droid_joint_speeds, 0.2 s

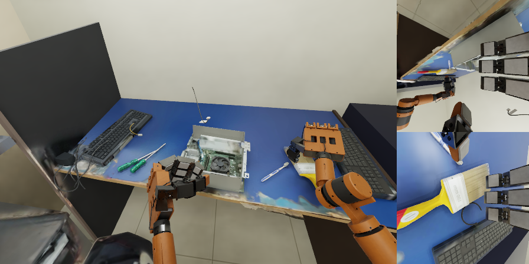R joints 122 -65 -114 -91 -41 48 56, 650 -447 91, 0 2 -100, -28 96 2, 64, tips -130 -46 138, -166 -121 132, -142 -149 130, -118 -174 118. L joints -94 -100 -22 85 -88 81 -155, 448 -15 206, 13 -97 -21, 68 25 -69, 53, tips -135 58 130, -149 120 129, -122 145 128, -97 169 116. Torso joints 609. Base. Camera 82 -3 679, 78 0 -62, -1 -100 -1

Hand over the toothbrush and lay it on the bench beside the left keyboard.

[0.01, 0.78, -0.13, -0.05, 1.17, -1.05, -0.20, 0.51, -0.002, -0.010, -0.008, 0.042, 0.032, 0.000, 0.042, 0.035, 0.000, 0.039, 0.035, 0.000, 0.00, 0.00, 0.00, 0.00, 0.00, 0.00, 0.00, 0.57, 0.000, 0.000, 0.000, 0.000, 0.000, 0.000, 0.000, 0.000, 0.000, 0.000, 0.000, 0.000, 0.000, 0.000, 0.000, 0.00]
